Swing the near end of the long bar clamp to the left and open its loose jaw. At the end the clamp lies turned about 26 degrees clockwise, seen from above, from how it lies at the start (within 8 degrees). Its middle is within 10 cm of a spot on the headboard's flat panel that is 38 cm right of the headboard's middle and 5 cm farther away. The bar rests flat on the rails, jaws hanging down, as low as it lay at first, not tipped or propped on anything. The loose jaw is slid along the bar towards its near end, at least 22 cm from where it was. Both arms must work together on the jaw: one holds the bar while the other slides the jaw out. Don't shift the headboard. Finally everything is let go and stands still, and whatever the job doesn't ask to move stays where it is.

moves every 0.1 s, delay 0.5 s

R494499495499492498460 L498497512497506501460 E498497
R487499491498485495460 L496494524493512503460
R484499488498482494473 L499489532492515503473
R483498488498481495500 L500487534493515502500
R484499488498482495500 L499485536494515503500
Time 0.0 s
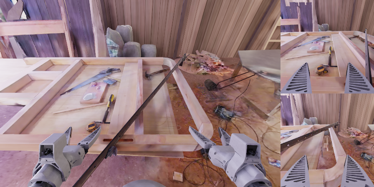C539 R574612325501537593600503497119e554560164 L441612325498536593600502502118e443561164 E500539

R484500487497482495500 L498486536494515504500
R484500487497481495500 L496486536494515504500e431505579
R483501488498481494500 L494486535493515504500e433483573
R484500489498482494500e540500507 L490488532493515505500
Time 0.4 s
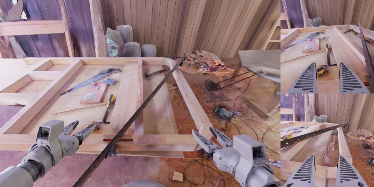C539 R569612322485539591598496518073e562560163 L439612333511547588599504485074e431574175 E500539

R484498490498482495500e542500509 L490488530493515505500
R483499488498481495500 L491489526492515504500
R484499489498481495500 L491488525493515504500
R484498490498481495500 L490488522493515505500e472430540
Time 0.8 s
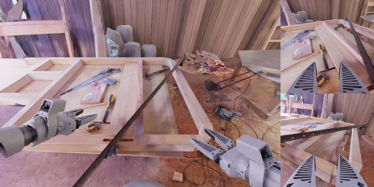C539 R563612317464545582589490544072e575560164 L438608346528557578593504464073e407584205 E500539

R485498490498482494500 L489488520493515505500e481427539
R486498490499482494500 L487490517492512508500
R485498489498481495500 L487488515493509511500
R485498490498481495500 L486484514495507514500
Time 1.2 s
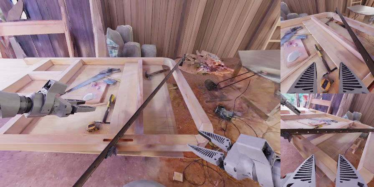C539 R557612311448550569573485566072e590560168 L436605356541567563583502444073e387567228 E500539

R485498490499481494500 L486482513495507515500
R486498490499482494500 L484475516497507516500e503488540
R486498490498482494500 L488472517496508516500e504499548
R486498490498481494500e534489543 L493468517495509517500e507490554
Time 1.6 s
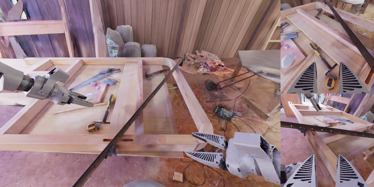C539 R551611306436557551552483584072e605562177 L433605362546577544570499429073e380542244 E500539

R486498490499481494500e532485545 L494465518495510519500e511467554
R485499488498481494500 L492463517494511520500e515445551
R485499487497481495500 L487462515494511522500e521428548
R486498490498481494500 L479461512493512525500e529414545
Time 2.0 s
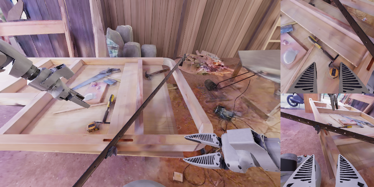C539 R545611301430564532526482595072e618562190 L428607362535588531564502423073e382527256 E500539

R486497490499481494500 L473459510493512528500e537407542
R485497489499481494500e512478553 L466457508492513530500e546402539
R485498489498481495500e508476554 L459456507492512532500e554402535
R486500486497480494500 L454455507493512532500e561406530
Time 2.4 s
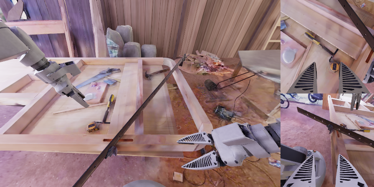C539 R539611296430570510499485599072e630557208 L428606363526594520556502417073e384523269 E500539

R486500487498480494500 L454455507493511530500e565416525
R491499493499488497500 L465459510498507521500e550439512
R492492504503488496500e498512545 L483466514500506514500e538463508
R491489506504486496500e496517555 L493483506497505511500
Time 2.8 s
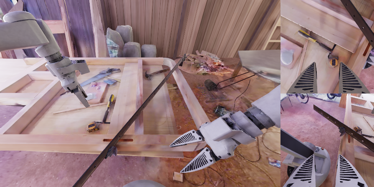C539 R533610292435576491472488595072e635551228 L429605363513599507545501411073e391508281 E500539

R490488505503484495500e492522561 L496493500496505509500
R491487507504486496500e492516554 L497496501498503505500
R490486507504485496500e492507557 L498496501498502504500
R490486507505485496500e492497557 L498498499497502504500e522489505
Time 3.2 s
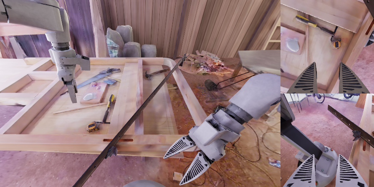C539 R529612284442577474454496589072e635549244 L416596363484599498534504406073e409486290 E500539

R491486506505485495500e492490554 L498497499497503504500e524488504
R492487507505486495500e492485550 L498494503499503505500
R494488507505487496500e492482546 L498495502499503505500
R495489507505489496500e492480541 L497497500498502504500
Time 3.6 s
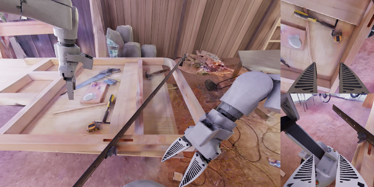C539 R528613282446578468447499585072e634554252 L414593363473596495529503404073e418481294 E500539

R497490510505492497500e494483529 L497498500498502503500e520493502
R498491513506496499500e497489516 L498500500e516493501
R499495510504499500500 L501496504
R500498503 L501498501
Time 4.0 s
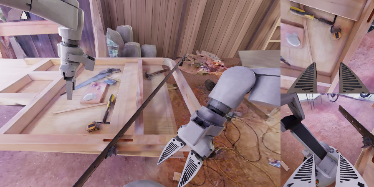C539 R525612281452579462439501579072e633555262 L413592363468594493526501403073e425478295 E500539

R500499502
R500499502
hold
hold
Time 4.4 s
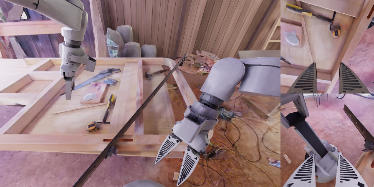C539 R524609282459582460431501572072e631550273 L412592363464593491524500403073e431476297 E500539

B504501503
B509503506
B514504508
B518506509
B520507510
B521507510
B521507510
B521507510
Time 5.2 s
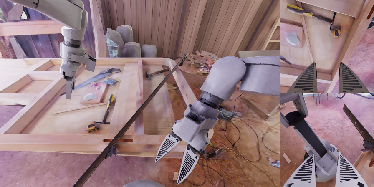C539 R524609283459582460431500572072e631550274 L412591363464593491524500403073e431476297 E500539

B521508510
B521508511
B521508511
B521508511
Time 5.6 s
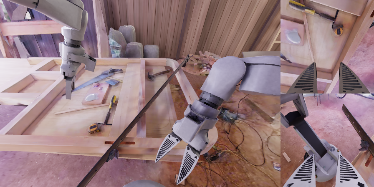C539 R519606282458582461432500573072e625547270 L409588364464593492522500402073e426472297 E500539

B521507510
B521507510
B522507510
B522507511
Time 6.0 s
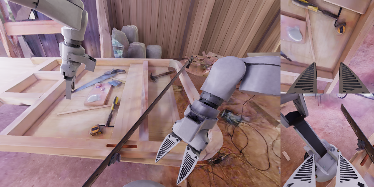C538 R522607284459582460430500572072e629548275 L410589364464593491524500403073e429474298 E500539

B522508510
B522508510
B521508510
B521508511
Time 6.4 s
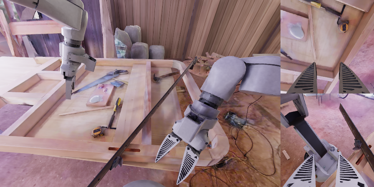C538 R520606284459582460430500572072e626547275 L408589364464593491524500403073e427473297 E500539

B521507511
B521507511
B521507510
B521507510
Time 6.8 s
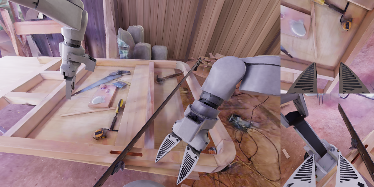C538 R519609285458582461431500573072e626550275 L409592366464593492523500403073e426476300 E500539

B521507510
B521507510
B521508511
B522508511
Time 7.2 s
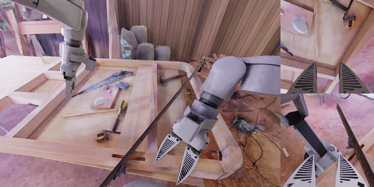C538 R515608282459582460430500572072e622549272 L404591362464593491524500403073e422475295 E500539

B522508510
B522507510
B522507510
B521507510
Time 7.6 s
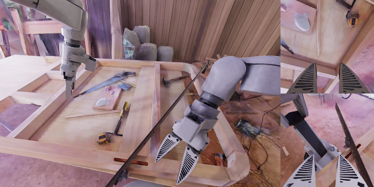C539 R517607286458582461431500572072e624548275 L406589366464593492523500403073e424473300 E500539

B521507511
B521507511
B521507511
B522507510
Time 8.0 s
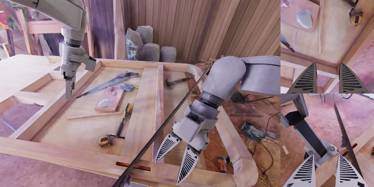C539 R522606284459582460430500572072e629547274 L410589363464593491524500403073e429473297 E500539

B522507510
B522507510
B522508510
B521508510
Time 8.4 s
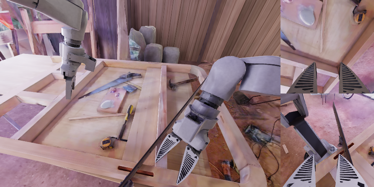C539 R523607285458582461431500572072e630548274 L412590365464593491523500403073e430474299 E500539

B521508510
B521507510
B521507511
B522507511
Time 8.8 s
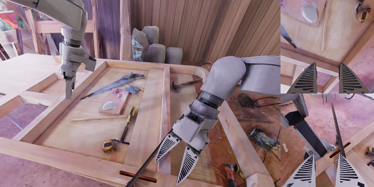C539 R522605283459582460430500572072e629546274 L410588362464593491524500403073e429472296 E500539

B522507511
B522507511
B522507510
B521507510
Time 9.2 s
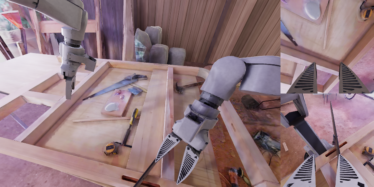C539 R522608283459582461431500572072e629549273 L411591363464593491523500403073e429475297 E500539

B521507510
B516506507
B512504504
B508503502
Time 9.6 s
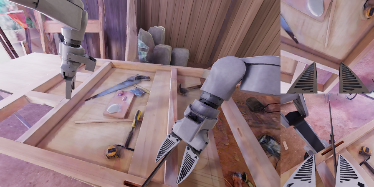C538 R522605285459582461431500572072e628545274 L410587365464593491523500403073e429471298 E500539

B505502501
hold
hold
hold
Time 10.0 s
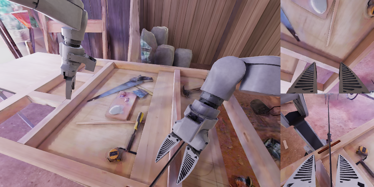C538 R520607284458582461431500572072e627548273 L409589364464593491523500403073e427473297 E500539

R503513507500500500470
R506526514499501499470
R506531513498501499489
R503522508
R504518504
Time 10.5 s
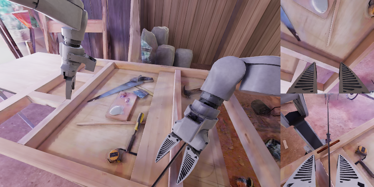C539 R516607281458582461431500572072e623548271 L406589362464593491523500403073e424474296 E500539

R506519504
R505518504
R504514503
R503512502e501497499
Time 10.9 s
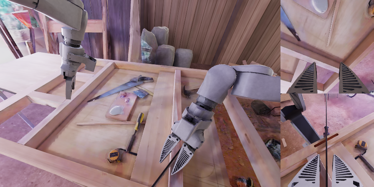C539 R519615287459583462431500573041e623551271 L406589362464593491523500403073e424474296 E500539

R502510501e501496500
R503504508
R503506505
R502507502
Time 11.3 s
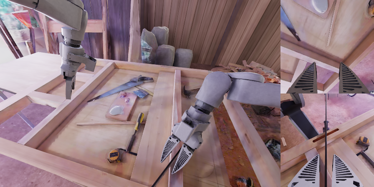C539 R521622290459583461431500573041e622553270 L406589362464593491523500403073e424474296 E500539

R502507501
R502507500
R501506500
R500504498e501495501
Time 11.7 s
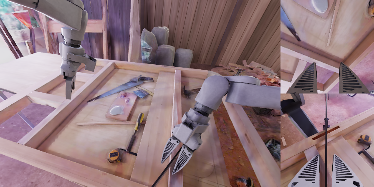C539 R522625290459582461431500572041e622553270 L406589362464593491523500403073e424474296 E500539

R500502498e501494501
R500497505
hold
hold
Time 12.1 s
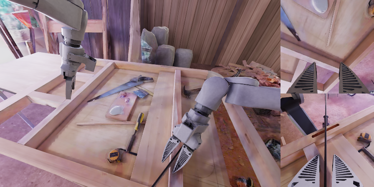C539 R523627292459583461431500573041e622553270 L406589362464593491523500403073e424474296 E500539

hold
hold
R500501498499500501460
R501501499499500501460
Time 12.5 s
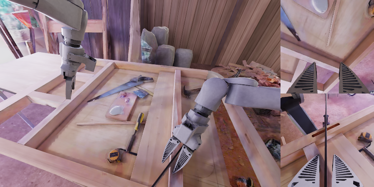C539 R523628292459583461431500572041e623552270 L406589362464593491523500403073e424474296 E500539

R501501499499500501480
R500501500500500500493
R500501500500500500493
R500501500500500500493
R500496500
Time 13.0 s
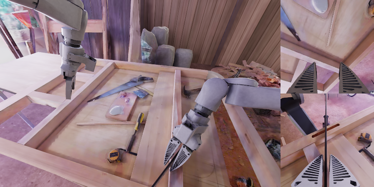C539 R523628291459582460431500573014e623552270 L406589362464593491523500403073e424474296 E500539

R500491500499500501493
R501481500498500502493
R500472502498500503493
R499467504498500504493
R500466504498499504493
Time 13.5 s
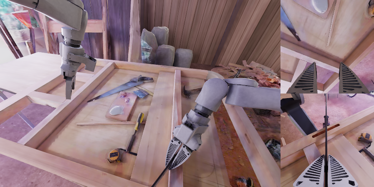C539 R523628291458582460431500573008e623552270 L406589362464593492523500403073e424474296 E500539

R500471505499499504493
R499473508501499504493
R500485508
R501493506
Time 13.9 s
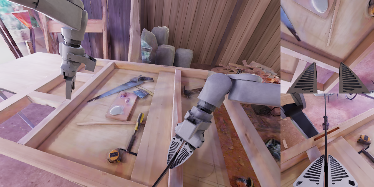C539 R526621293458580458431502573008e626548273 L408587363464593491524500403073e426472297 E500539

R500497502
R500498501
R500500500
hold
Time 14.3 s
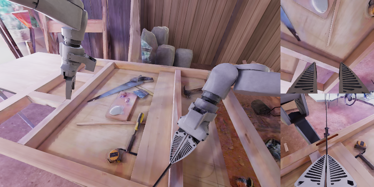C539 R526610293454576455431501572000e627542274 L408587363464593491524500403073e427472297 E500539

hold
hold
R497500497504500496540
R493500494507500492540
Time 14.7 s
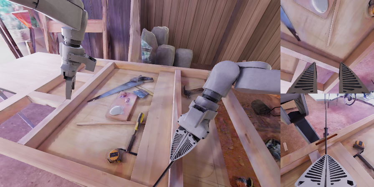C539 R527610294454577455430500572000e628541274 L408587363464593491524500403073e426472297 E500539

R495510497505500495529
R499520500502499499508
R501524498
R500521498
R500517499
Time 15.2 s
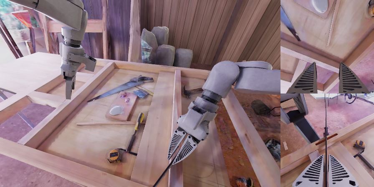C539 R526610293457579457431501572024e628541274 L408587363464593491524500403073e426472297 E500539

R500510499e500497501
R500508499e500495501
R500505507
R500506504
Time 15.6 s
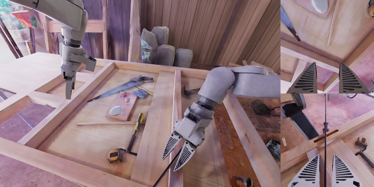C539 R525617293459582460430500572041e627542274 L408587363464593491524500403073e427472297 E500539

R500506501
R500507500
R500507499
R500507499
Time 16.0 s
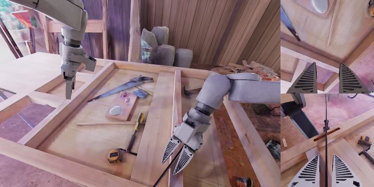C539 R525622292459581459430501572041e627542275 L408587363464593491524500403073e426472297 E500539

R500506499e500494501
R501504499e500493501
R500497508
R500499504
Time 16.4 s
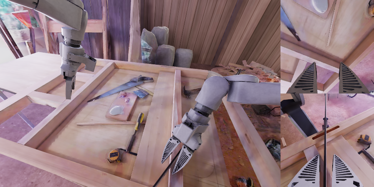C539 R525624293459582460430500572041e627543275 L408587363464593491524500403073e426472297 E500539

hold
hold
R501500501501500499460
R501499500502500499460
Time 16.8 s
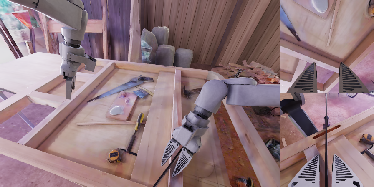C539 R525626292459581459430501572041e627542275 L408587363464593491524500403073e426472297 E500539

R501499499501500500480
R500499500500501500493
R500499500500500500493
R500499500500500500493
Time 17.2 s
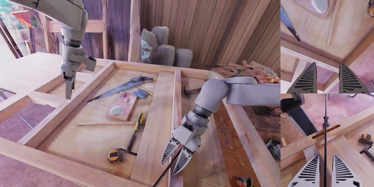C539 R525626292459582460430500572031e627542275 L408587363464593491524500403073e426472297 E500539

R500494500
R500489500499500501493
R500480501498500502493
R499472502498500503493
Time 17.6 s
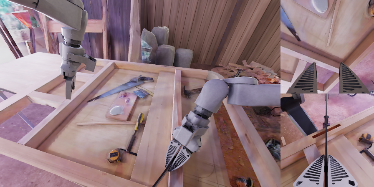C539 R525626292459582461430500572008e627541275 L408587363464593491524500403073e426472297 E500539

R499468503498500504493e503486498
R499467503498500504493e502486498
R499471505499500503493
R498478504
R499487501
